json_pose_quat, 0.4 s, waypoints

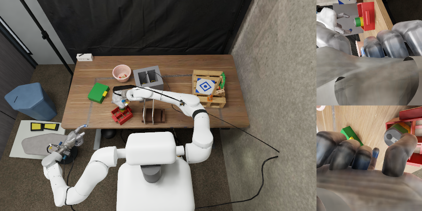R 487 230 123, 25 -11 -96, -47 -88 -2, 58, tips -52 -136 220, -56 -213 221, -19 -163 137, 1 -167 131, 22 -172 125. L 272 461 130, 23 -97 7, 75 13 -65, 90, tips -54 116 214, -57 224 215, -11 152 136, 10 155 132, 31 158 127. Camera -188 -30 1350, 46 -1 -89, -4 -100 -1
{"right": {"position": [0.487, 0.230, 0.123], "rotation": [0.021, 0.961, -0.241, 0.134], "gripper": 0.058, "thumb": [-0.052, -0.136, 0.220], "index": [-0.056, -0.213, 0.221], "middle": [-0.019, -0.163, 0.137], "ring": [0.001, -0.167, 0.131], "little": [0.022, -0.172, 0.125]}, "left": {"position": [0.272, 0.461, 0.130], "rotation": [0.380, 0.211, 0.650, -0.623], "gripper": 0.090, "thumb": [-0.054, 0.116, 0.214], "index": [-0.057, 0.224, 0.215], "middle": [-0.011, 0.152, 0.136], "ring": [0.010, 0.155, 0.132], "little": [0.031, 0.158, 0.127]}}

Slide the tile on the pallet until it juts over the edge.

{"right": {"position": [0.520, 0.197, 0.176], "rotation": [0.041, 0.941, -0.306, 0.141], "gripper": 0.065, "thumb": [-0.053, -0.135, 0.220], "index": [-0.057, -0.214, 0.221]}, "left": {"position": [0.273, 0.461, 0.130], "gripper": 0.092}}
